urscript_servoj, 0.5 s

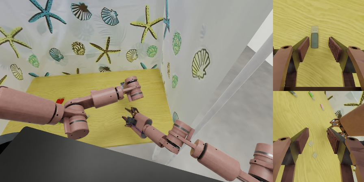R joints -63 107 37 -72 -11 37 -15, 394 164 105, 53 69 -50, 77 -14 62, 41. L joints -122 -116 118 -52 29 85 -91, 577 244 29, 39 30 -87, 62 -78 0, 43. Torso joints 141. Base. Head 15 50. Camera 59 18 728, 62 16 -77, 25 -97 0
servoj([-1.1015, 1.8690, 0.6485, -1.2516, -0.1975, 0.6384, -0.2609]) # right
rq_move(127) # right
servoj([-2.1212, -2.0329, 2.0511, -0.9162, 0.5117, 1.4896, -1.5942]) # left
rq_move(119) # left
set_torso([0.141])
set_base([0.000, 0.000, 0.0000])
set_head([0.2613, 0.8723])

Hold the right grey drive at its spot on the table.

rq_move(123) # right
servoj([-2.0908, -2.0168, 2.0646, -0.9556, 0.5164, 1.4975, -1.6019]) # left
rq_move(116) # left
set_base([0.000, 0.000, -0.0002])
set_head([0.2607, 0.8696])
